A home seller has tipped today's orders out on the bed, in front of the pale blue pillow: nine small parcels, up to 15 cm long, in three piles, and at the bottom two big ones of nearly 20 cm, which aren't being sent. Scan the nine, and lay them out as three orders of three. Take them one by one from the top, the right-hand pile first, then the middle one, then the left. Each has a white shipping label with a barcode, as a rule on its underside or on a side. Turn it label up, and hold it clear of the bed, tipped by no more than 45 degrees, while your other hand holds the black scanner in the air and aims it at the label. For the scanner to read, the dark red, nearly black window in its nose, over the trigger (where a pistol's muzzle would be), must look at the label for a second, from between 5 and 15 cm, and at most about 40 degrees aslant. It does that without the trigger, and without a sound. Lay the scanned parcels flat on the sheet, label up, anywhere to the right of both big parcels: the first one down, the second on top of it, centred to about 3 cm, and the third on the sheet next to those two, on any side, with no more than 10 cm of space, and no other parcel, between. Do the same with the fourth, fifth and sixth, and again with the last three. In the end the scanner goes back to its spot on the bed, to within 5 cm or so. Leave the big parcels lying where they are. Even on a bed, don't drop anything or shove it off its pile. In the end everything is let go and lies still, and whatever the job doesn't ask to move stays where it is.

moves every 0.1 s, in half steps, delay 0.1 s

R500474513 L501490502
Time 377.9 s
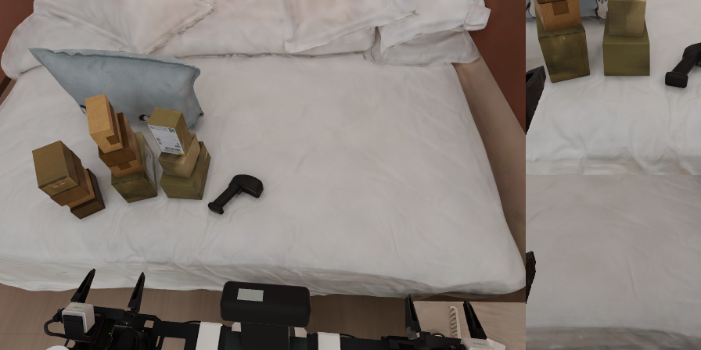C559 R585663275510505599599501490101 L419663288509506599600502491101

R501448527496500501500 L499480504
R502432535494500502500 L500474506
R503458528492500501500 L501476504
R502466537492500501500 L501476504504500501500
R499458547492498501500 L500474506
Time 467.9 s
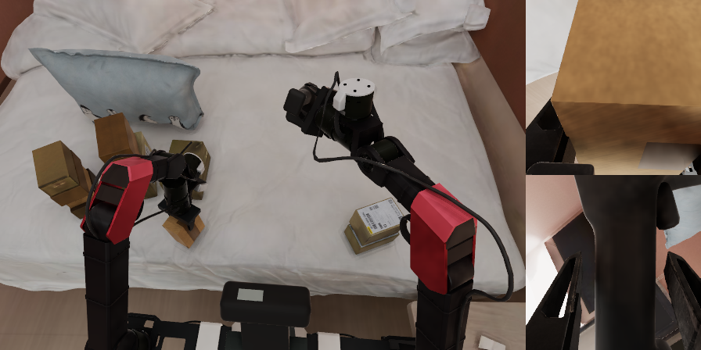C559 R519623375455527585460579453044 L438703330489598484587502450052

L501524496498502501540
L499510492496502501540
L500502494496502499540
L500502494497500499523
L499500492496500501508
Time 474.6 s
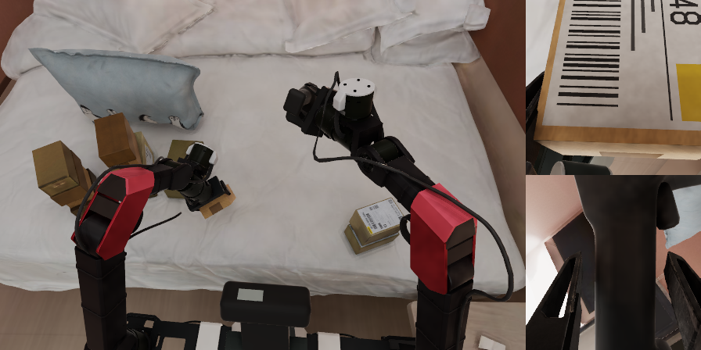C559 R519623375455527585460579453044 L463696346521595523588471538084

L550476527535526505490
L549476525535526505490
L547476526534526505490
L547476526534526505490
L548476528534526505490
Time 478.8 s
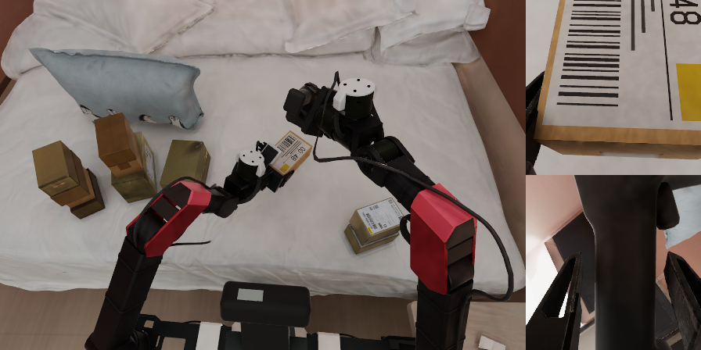C559 R519623375455527585460579453044 L512683369557542570575509434084

L538538487496510501490
L550532487497514499490
L560542483497516497490
L543536485496512499490
L542538486496510501490
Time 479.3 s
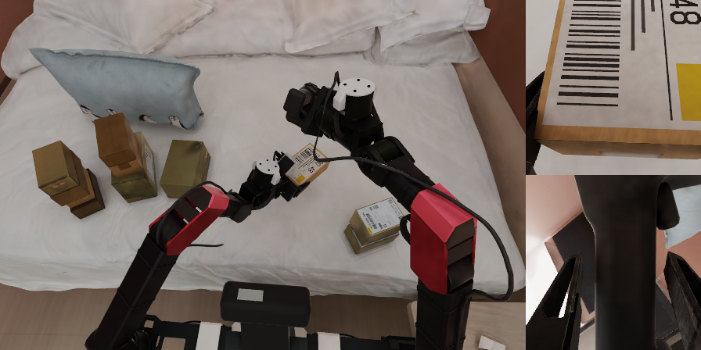C559 R519623375455527585460579453044 L524692365565543562566506426084

L550536485497514499490
L559544482497516497490
L541536484496512499490
L539536484496510501490
L548536486497514499490
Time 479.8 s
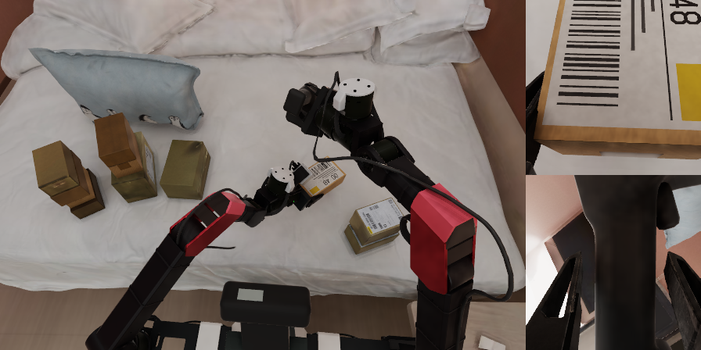C559 R519623375455527585460579453044 L535700361572544553558504419084

L560542483497516499490
L539538484496510501490
L540540482496512501490
L550538485496514499490
L560544483495516498490
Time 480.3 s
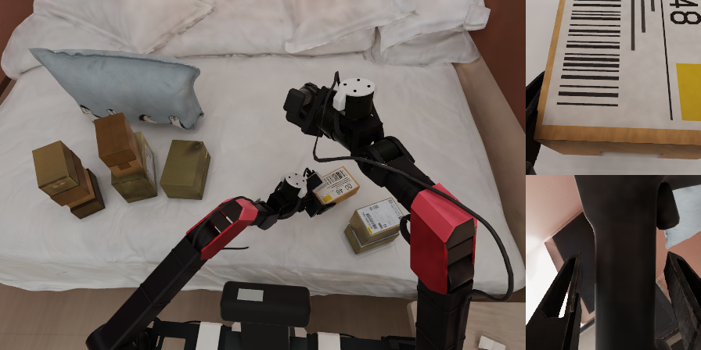C559 R519623375455527585460579453044 L547707358578543544549502413084

L539534484496510499490
L528546490498506501490
L529556498500506500490
L523552500
L508556499
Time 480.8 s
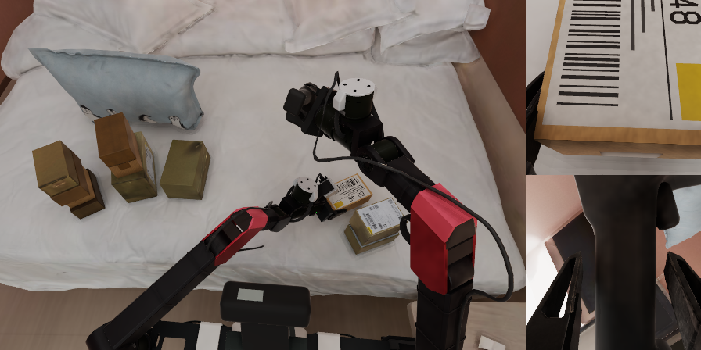C559 R519623375455527585460579453044 L556716356583542538542500409084

L504550499
L504526501498500501517
L502512499498500501517
L499506498498500501514
L497512497
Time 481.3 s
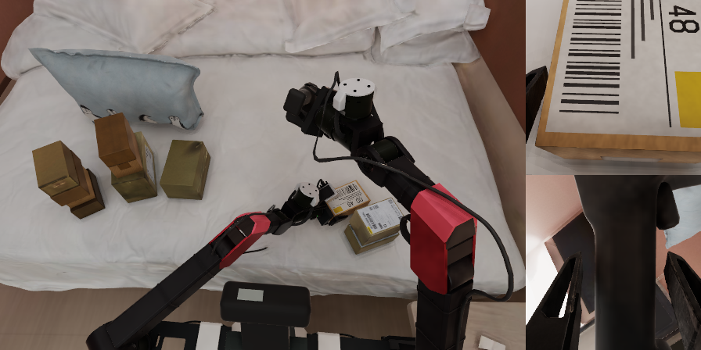C559 R519623375455527585460579453044 L558722357583542537541500409099

L497516497
L496518495
L497512497
L483466493
L470418487
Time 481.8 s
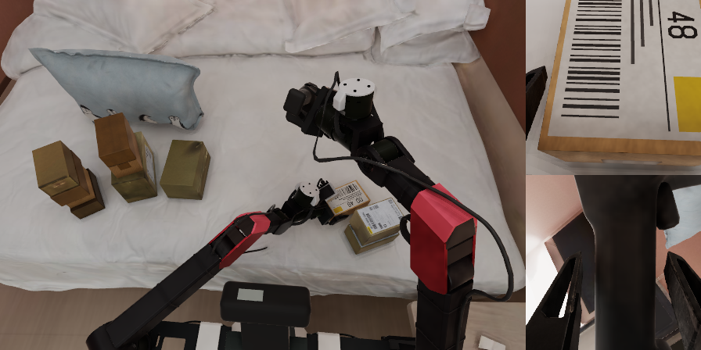C559 R519623375455527585460579453044 L557722356582543537541500409099

L449384494501496497500
L437378503506490494500
L412414507503484497500
L390444513499480498500
L383450515499478498500
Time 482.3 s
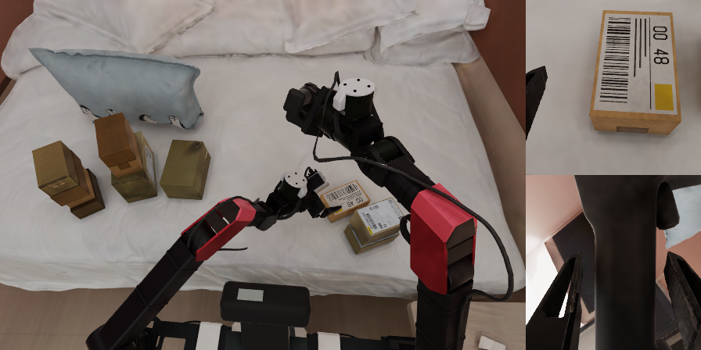C559 R519623375455527585460579453044 L544698354582539542546500411099

L384442515501476497500
L388432513503478497500
L390432513503478497500
L386436514501478496500
L388436511502478495500
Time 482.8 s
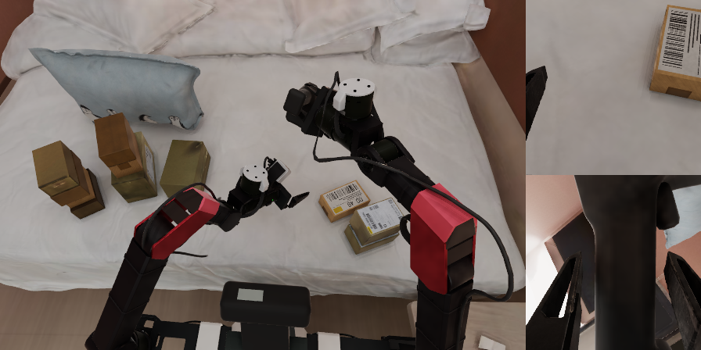C559 R519623375455527585460579453044 L518684357574537557561500421099

L386436514503478497500
L388436511503478497500
L388434513502476495500
L388436511502476495500
L402450511501480497500
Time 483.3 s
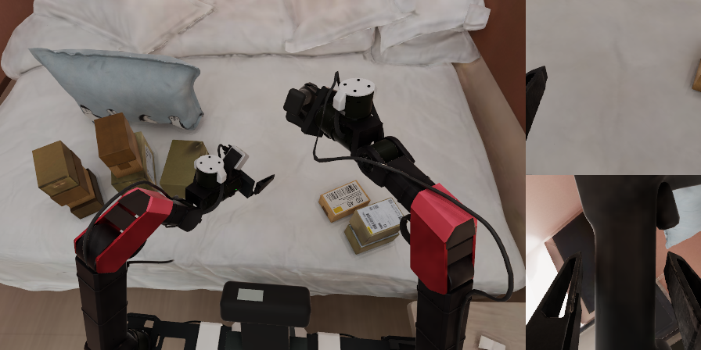C559 R519623375455527585460579453044 L495669360565533569573500431099

L416462508501482497500
L426468507501484497500
L448484503500488500500
L445486506502486499500
L435484508502482499500
